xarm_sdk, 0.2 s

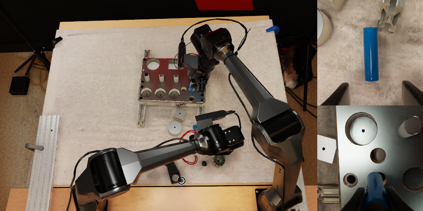R 386 -56 123, -6 26 -96, 99 -7 -8, 18. L 198 -77 69, 35 9 -93, 20 -98 -1, 44. Camera -40 9 987, 37 6 -93, 0 -100 -7
right.set_servo_cartesian([386.5, -56.5, 122.9, -175.4, -15.0, 84.6])
right.set_gripper_position(151)
left.set_servo_cartesian([198.0, -76.7, 69.3, -179.2, -21.3, 11.3])
left.set_gripper_position(378)

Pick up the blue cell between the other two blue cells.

right.set_servo_cartesian([386.5, -56.4, 123.0, -175.4, -15.0, 84.6])
right.set_gripper_position(0)
left.set_servo_cartesian([196.3, -76.1, 68.0, -178.1, -21.6, 10.8])
left.set_gripper_position(382)
